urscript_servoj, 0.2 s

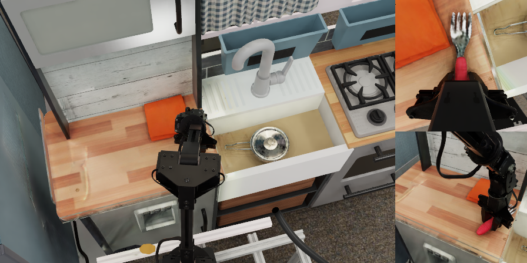R joints -18 16 29 1 44 3, 285 -83 15, 0 1 -100, -38 -93 0, 19. Camera -194 28 1100, 43 -11 -90, -24 -97 0
servoj([-0.3069, 0.2713, 0.5133, 0.0259, 0.7611, 0.0549])
rq_move(155)

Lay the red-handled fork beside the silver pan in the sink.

servoj([-0.3053, 0.2539, 0.5032, 0.0162, 0.7899, 0.0635])
rq_move(255)
